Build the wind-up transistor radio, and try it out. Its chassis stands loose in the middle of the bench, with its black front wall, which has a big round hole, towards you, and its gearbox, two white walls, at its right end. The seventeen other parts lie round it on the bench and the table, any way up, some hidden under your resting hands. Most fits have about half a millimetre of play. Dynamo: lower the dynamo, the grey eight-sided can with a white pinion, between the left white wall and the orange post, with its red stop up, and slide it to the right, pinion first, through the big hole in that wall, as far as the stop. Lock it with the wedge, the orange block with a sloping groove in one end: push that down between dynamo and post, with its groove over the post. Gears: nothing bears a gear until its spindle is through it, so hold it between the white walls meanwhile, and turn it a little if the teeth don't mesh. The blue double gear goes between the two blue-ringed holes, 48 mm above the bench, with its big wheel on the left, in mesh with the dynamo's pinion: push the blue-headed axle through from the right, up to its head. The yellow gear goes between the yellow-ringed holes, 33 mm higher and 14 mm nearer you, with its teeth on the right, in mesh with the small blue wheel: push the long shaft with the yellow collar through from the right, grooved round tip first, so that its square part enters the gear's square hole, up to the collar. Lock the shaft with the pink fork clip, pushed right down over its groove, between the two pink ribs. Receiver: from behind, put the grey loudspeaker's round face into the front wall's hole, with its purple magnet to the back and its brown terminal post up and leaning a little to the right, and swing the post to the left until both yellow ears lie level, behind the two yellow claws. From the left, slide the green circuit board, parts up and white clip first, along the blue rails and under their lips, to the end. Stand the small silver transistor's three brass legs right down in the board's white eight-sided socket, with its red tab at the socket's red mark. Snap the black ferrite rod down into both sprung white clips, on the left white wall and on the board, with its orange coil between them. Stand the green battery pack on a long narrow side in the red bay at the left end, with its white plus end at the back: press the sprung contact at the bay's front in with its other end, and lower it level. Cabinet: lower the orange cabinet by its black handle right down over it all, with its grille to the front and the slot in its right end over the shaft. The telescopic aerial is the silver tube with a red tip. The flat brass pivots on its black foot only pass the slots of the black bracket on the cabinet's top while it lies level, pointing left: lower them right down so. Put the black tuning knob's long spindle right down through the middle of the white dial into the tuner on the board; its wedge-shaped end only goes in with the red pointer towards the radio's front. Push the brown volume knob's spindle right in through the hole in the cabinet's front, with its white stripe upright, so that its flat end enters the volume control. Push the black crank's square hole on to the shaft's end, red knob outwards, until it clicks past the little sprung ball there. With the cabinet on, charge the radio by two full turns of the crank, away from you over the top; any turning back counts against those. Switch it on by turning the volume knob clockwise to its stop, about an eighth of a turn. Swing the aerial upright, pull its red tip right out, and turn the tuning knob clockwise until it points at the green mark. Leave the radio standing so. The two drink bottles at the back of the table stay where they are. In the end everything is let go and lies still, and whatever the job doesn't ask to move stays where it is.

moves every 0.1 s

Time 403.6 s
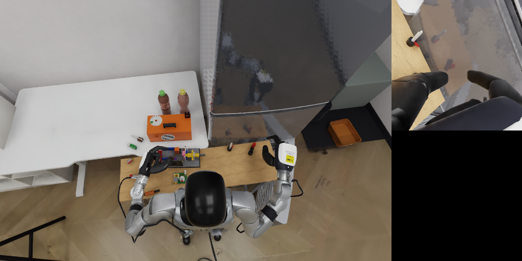C562 R584725348461552576533430564029e560733260 L465741340592480534465500594040e440724262

L504505483495504522500
L505509481496504523500
L504513479496504523500
L503515478496504524500
L502518477496503524500
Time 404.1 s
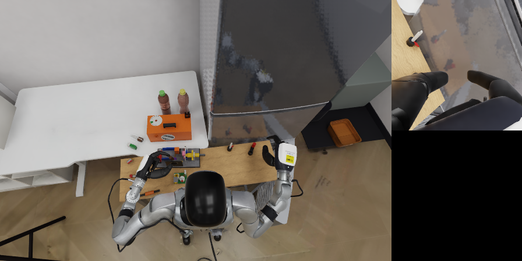C562 R584725348461552576533430564029e560733260 L467742331595511529472495596040e434711254

L501519477496503525500
L500520477497503525500
L499521477497503525500
L499522478497503525500
L498522479497503525500
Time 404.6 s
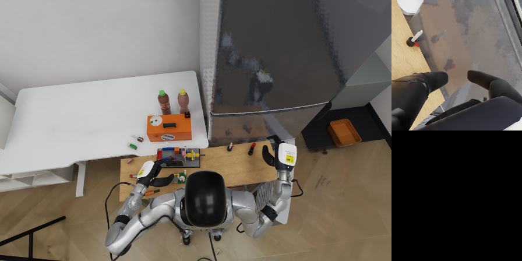C562 R584725348461552576533430564029e560733260 L469747322590538523479491597040e434702248

L496518485497501519500
L496517488497501518500
L495518489497500517500
L495519488497501517500
L494519490497500515500
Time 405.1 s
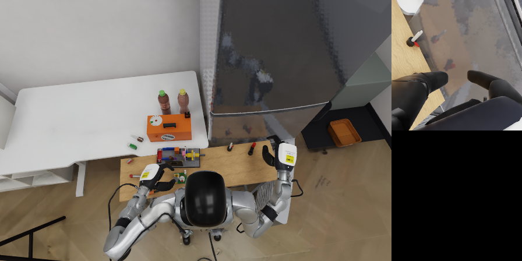C562 R584725348461552576533430564029e560733260 L472751316580558518486488598040e436697244

L494518491497500513500
L493517492498499512500
L493515493497499510500
L494515494497499509500
L496516495497500509500
